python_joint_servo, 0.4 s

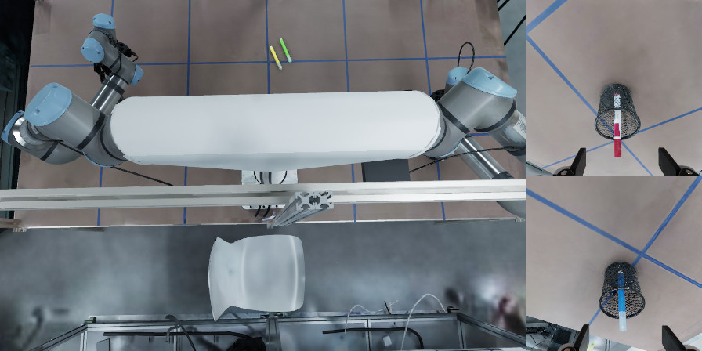R joints 58 -126 122 -97 127 -11, 155 -765 173, -45 -24 -86, 48 -88 0, 88. L joints -68 -97 -102 -56 -126 24, 413 688 181, -43 26 -86, -51 -86 0, 87. Camera -269 26 1637, 18 0 -98, -3 -100 -1
right.servo_j([1.019, -2.193, 2.138, -1.688, 2.223, -0.187])
right.gripper.move(0.088)
left.servo_j([-1.183, -1.690, -1.777, -0.971, -2.199, 0.424])
left.gripper.move(0.087)

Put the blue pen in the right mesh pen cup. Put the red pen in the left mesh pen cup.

finish()
